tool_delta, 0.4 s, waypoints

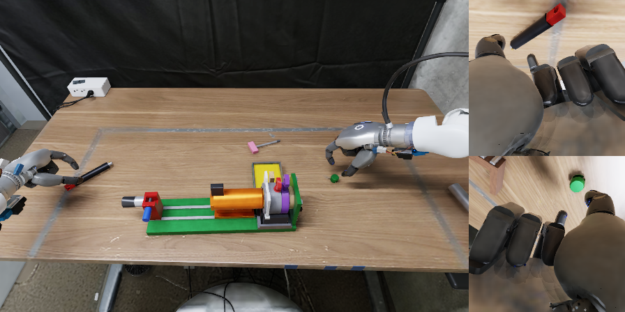R 282 580 472, 0 100 0, 44 0 -90, 36, tips -59 -142 228, -56 -187 227, -27 -140 130, -8 -146 121, 9 -152 116. L -448 573 453, 34 91 25, -58 0 82, 39, tips -62 148 219, -63 197 219, -28 152 127, -8 158 118, 9 162 111. Camera 642, -1 74 67, 100 2 0

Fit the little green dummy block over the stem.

R500500500500500500502t500499500i500500500 L518535503494500487499t500500500m500500500r500500500
